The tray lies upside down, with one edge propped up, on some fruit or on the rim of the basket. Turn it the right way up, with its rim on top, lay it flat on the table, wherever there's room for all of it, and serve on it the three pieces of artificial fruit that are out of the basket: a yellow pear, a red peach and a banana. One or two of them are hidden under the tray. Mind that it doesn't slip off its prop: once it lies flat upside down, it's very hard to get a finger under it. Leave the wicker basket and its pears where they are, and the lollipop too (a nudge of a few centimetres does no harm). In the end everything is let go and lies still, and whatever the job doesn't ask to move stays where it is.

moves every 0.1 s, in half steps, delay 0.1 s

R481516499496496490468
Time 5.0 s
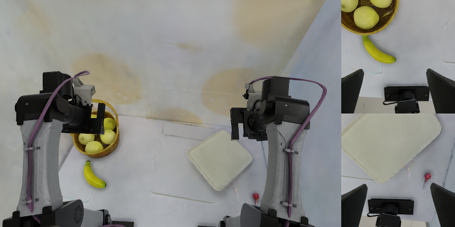C551 R564637335498590543600502499087 L429633337503587548600499495087

R460532496491492479468
R433554489488488460481
R419564481490490446500
R416574469495490435500
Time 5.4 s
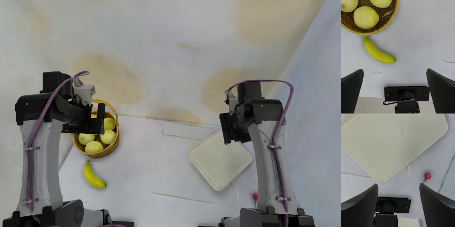C551 R553647335504594535599491511056 L429633337503587548600499495087

R423582467503494427500
R434584466512494425500
R437586469519492425500
R450584475522490431500
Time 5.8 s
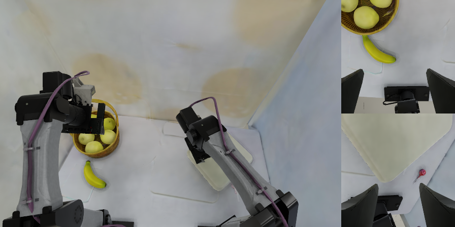C551 R535663327532589533586458530056 L429633337503587548600499495087

R457578479528488438500
R474560489532490450500
R482548497533490458500
R494536504529492467500
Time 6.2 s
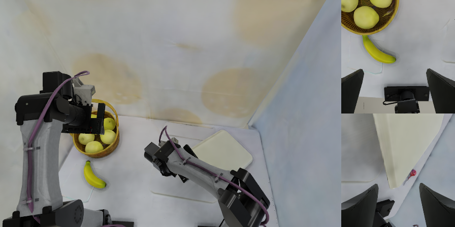C551 R527679321555572542562431538056 L429633337503587548600499495087

R497528507527492472500
R500510511521496485500
R500500511518498493500
R500494511513500499500
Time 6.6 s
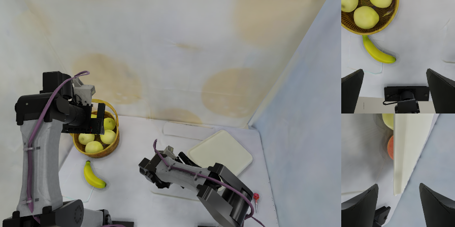C551 R527684320562561550550421535056 L429633337503587548600499495087

R499494508512500498500
R497496507509500499500
R497496507509500499500
R498498506506500500500
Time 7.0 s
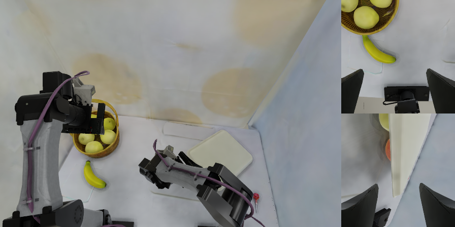C551 R527684321562559551550419532056 L429633337503587548600499495087

R498498504
hold
hold
hold
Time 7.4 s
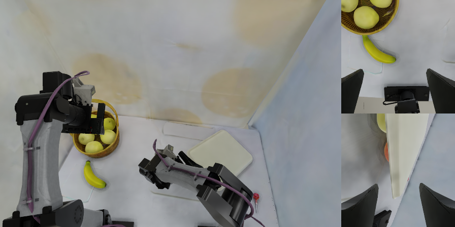C551 R527683321562558553550419530056 L429633337503587548600499495087

R513514514
R528526527
R545532532
R557528535495498491500
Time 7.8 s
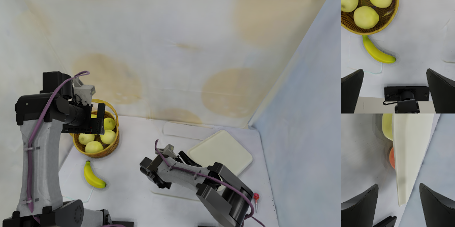C551 R527688324560558554553420528056 L429633337503587548600499495087

R548516529495496491500
R543506522493496491500
R527496514494496493500
R517490507495496496500
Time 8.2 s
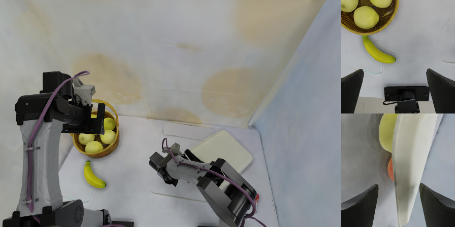C551 R534693329562558553551419529056 L429633337503587548600499495087

R510488502
R508488501
R507488503
R507488503
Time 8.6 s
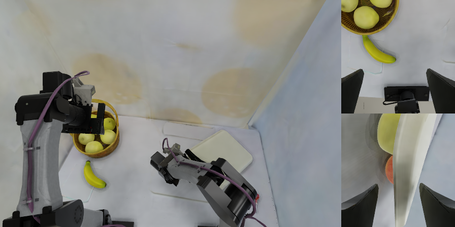C551 R535693329562557553548418531056 L429633337503587548600499495087

R506488502
R504490502
R502496501
hold
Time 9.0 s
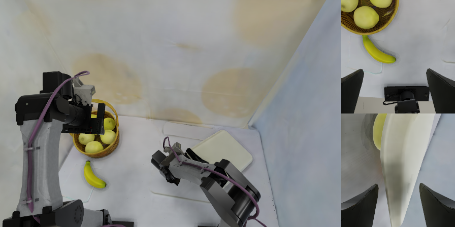C551 R535692329562558553549419531056 L429633337503587548600499495087

hold
hold
hold
R500500500502500501460
R500500500502500501460
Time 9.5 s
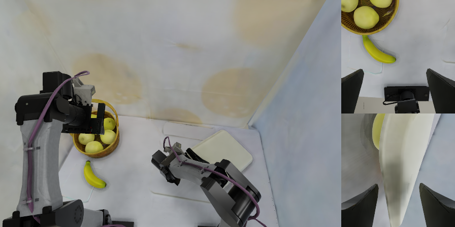C551 R536692329562558553549419531047 L429633337503587548600499495087

R500498500500500500461
R497502497499502502476
R496478505502504505477
R497450516507504509477
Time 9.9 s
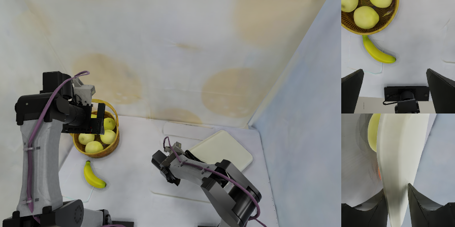C551 R536691330563555555547417530024 L429633337503587548600499495087

R508414527511506509490
R519388536514508508478
R535388534510506502481
R547400533505504498484
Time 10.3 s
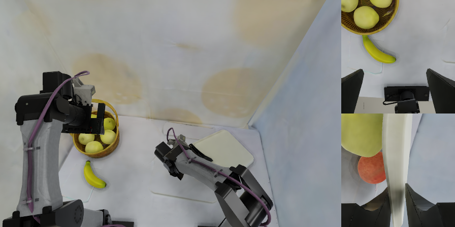C551 R541678333565553554548416525016 L429633337503587548600499495087

R551400533504502495486
R554396538502502494488
R545390537501500492489
R540380534504498486489
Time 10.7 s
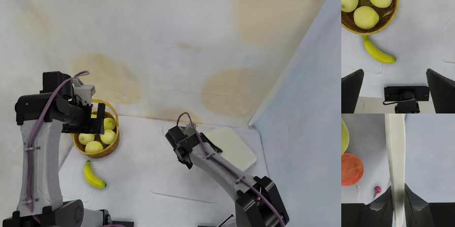C551 R549665337566554552551417521012 L429633337503587548600499495087

R531390528505496487490
R525400524505498487490
R518426514505498489490
R511448511507498490490
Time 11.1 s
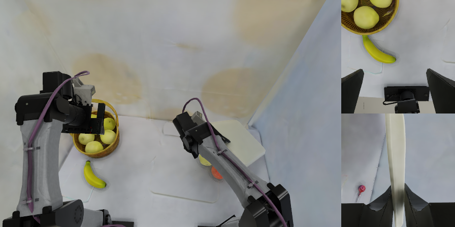C551 R554653340567553552550416522012 L429633337503587548600499495087

R508462508507498490490
R508464508506500492490
R508464508508500492490
R506464507509502493490
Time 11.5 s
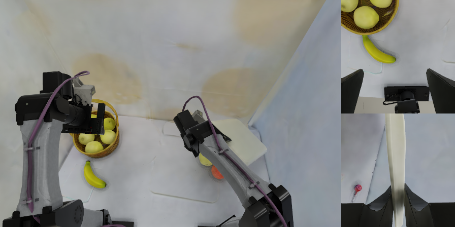C551 R554651341567553552548416523012 L429633337503587548600499495087

R507468505508502492490
R507474503508502492490
R506484500502500494490
R503492499
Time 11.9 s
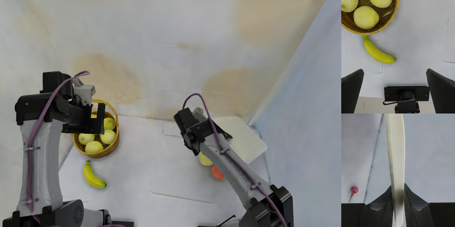C551 R555648342568550553547414521012 L429633337503587548600499495087

hold
hold
hold
hold
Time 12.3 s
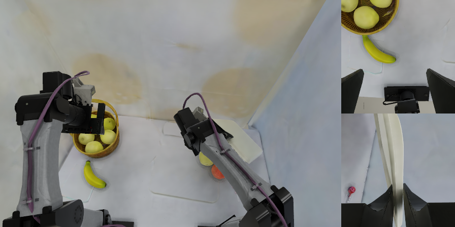C551 R555647342569549554545413520011 L429633337503587548600499495087

hold
hold
R493494497508502508490
R488486493515504517490
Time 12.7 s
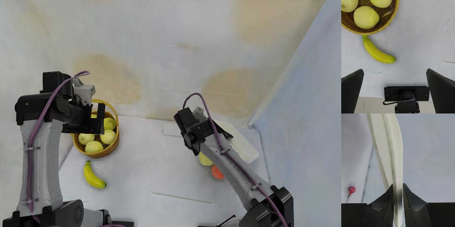C551 R555647342569549553546413521010 L429633337503587548600499495087

R480472485528506531490
R472462479539506542490
R463456474547506554490
R460454472550506560490
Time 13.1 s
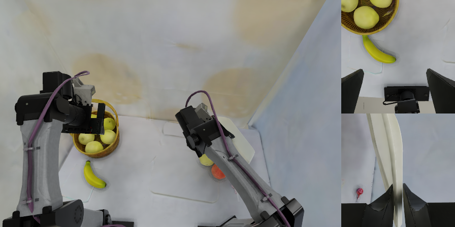C551 R554640339565549558557418507010 L429633337503587548600499495087

R457460473549508564490
R454466474548506566490
R448478478544506571490
R443488480541504574490
